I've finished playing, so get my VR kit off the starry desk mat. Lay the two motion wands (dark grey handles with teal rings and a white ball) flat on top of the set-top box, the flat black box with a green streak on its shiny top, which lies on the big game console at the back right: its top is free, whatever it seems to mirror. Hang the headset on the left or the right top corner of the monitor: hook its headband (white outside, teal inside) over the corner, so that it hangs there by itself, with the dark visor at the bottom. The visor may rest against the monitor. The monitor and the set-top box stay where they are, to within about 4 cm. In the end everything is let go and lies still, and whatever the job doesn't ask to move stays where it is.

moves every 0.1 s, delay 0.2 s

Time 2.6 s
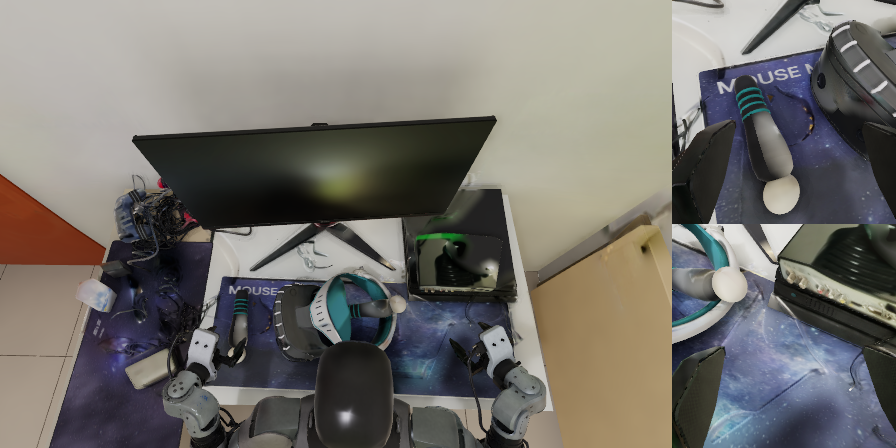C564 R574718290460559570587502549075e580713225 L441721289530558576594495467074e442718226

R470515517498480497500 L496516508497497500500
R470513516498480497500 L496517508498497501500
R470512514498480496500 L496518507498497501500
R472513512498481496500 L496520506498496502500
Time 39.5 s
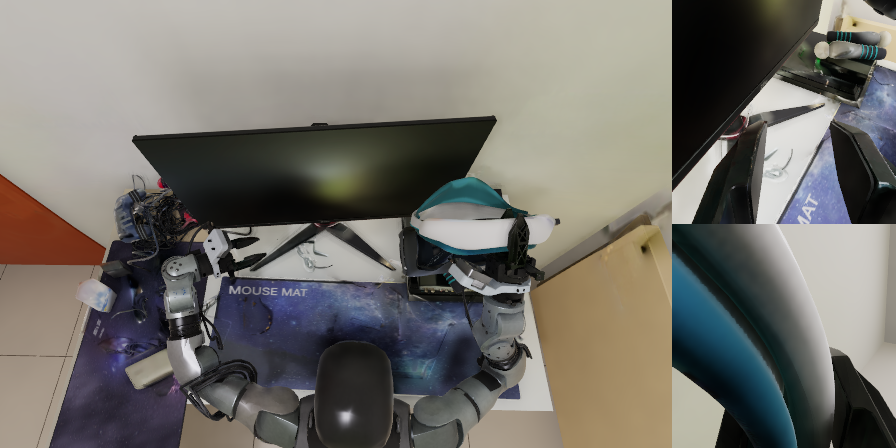C564 R569616313497429570516431430020e584691267 L461690329586526544546497411036e433689266

R512494497502507500490 L500502501
R510494496502506500490
R510494496502506500490
R509494497502506499490
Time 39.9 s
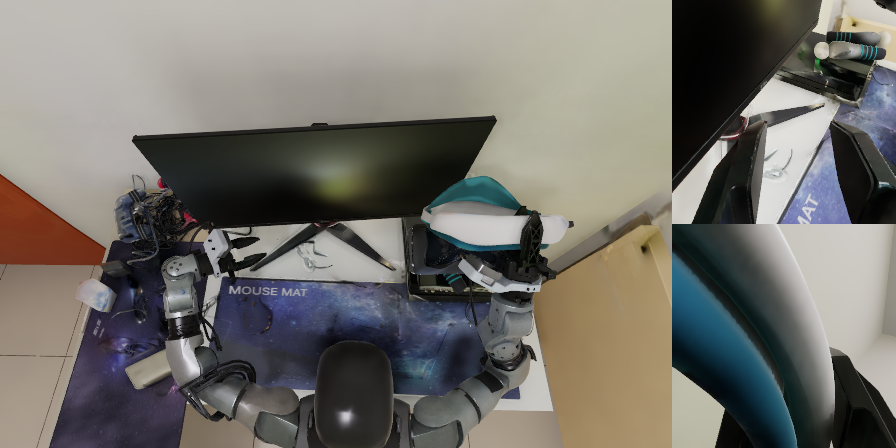C564 R571615313499429570515430430020e585689266 L461690329586526544546496411036e433689266

R507495497501505500490
R504496497501503500490
R501498498
hold
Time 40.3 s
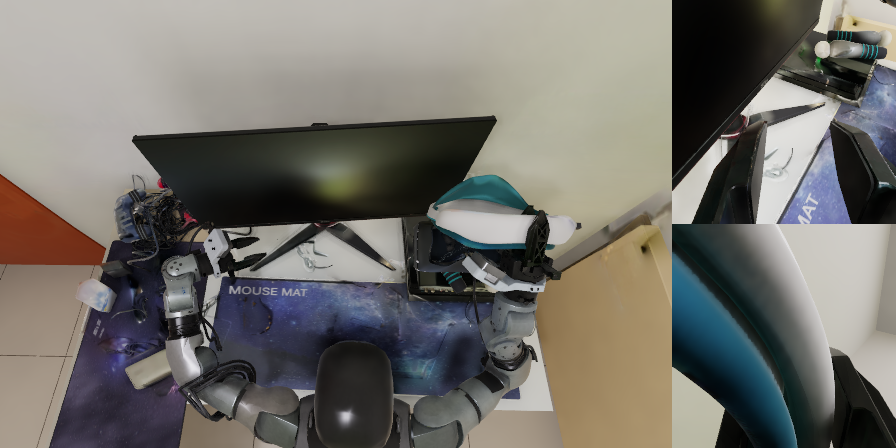C564 R573614312502428569512431428020e585689266 L461691329586526544546496411036e433689266

hold
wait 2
R506497501504507497490
R514493501507515494490
R522488502512524492490
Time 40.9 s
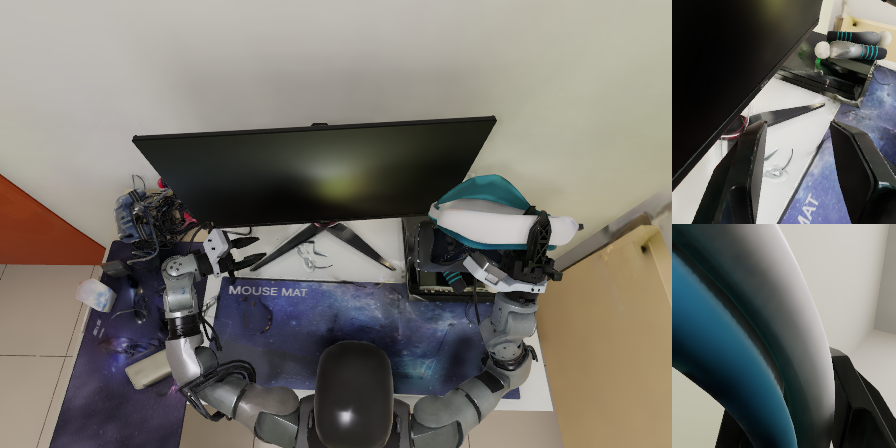C564 R574613312504426568508433426020e585688266 L461690329586526544546496411036e433689266

R526488505514528491490
R523490509515526493490
R520491509516524495490
R514494510515519497490
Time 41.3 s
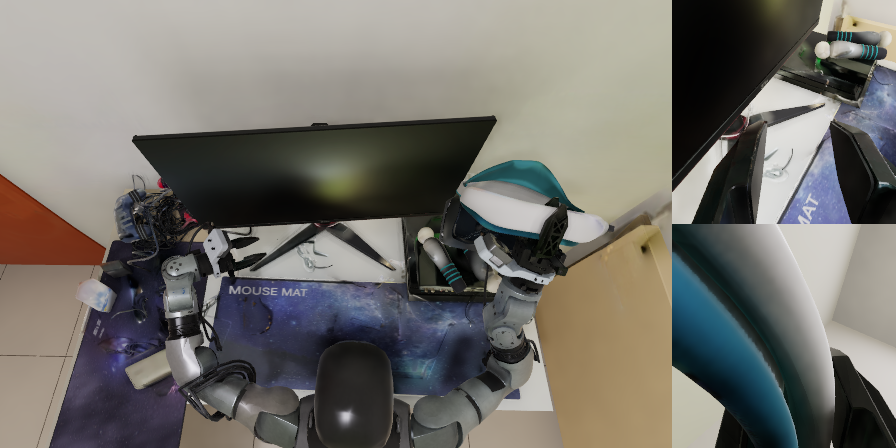C564 R582610314515417554481444419020e584687268 L461690329586526544546496411036e433689266

R511496510514516498490
R508497509512513499490
R506496508512511500490
R504497507512510500490
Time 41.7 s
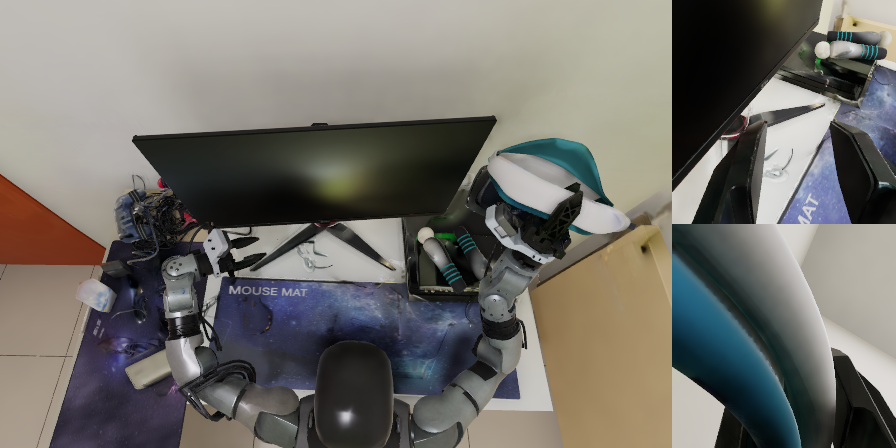C564 R587608319524409534464459417021e578685275 L461690329586526544546496411036e433689266

R502497506511509500490
R500497505510507500490
R498497505510506501490
R495496504510505501490
